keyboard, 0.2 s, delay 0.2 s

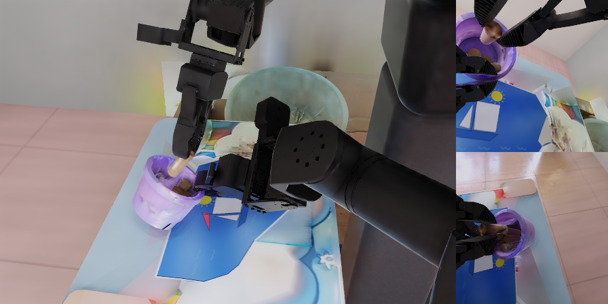R -71 441 621, -26 90 -33, 29 40 87, 20. L -45 524 626, -57 60 57, 79 58 18, 7. Camera 587, 0 58 81, 100 0 0

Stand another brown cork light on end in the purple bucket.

R> a9 f17 s2 x13 L> x7
